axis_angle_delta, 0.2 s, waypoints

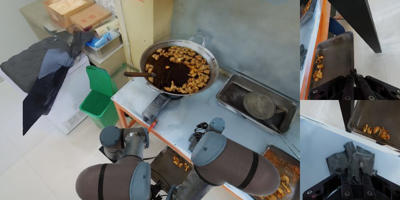R 392 -118 57, -1 -1 -100, -36 93 0, 34. L 11 -54 -22, 52 -27 -81, -84 2 -55, 4. Camera -119 -67 1189, 42 34 -84, 63 -78 0

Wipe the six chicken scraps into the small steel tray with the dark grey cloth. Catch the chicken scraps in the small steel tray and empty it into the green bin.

right position: 0.0 -6.4 5.4; rotation: 0.05 -0.37 0.93 0.2; gripper: 4.1
left position: 0.2 2.6 7.4; rotation: 0.11 -0.99 0.00 2.5; gripper: 0.0
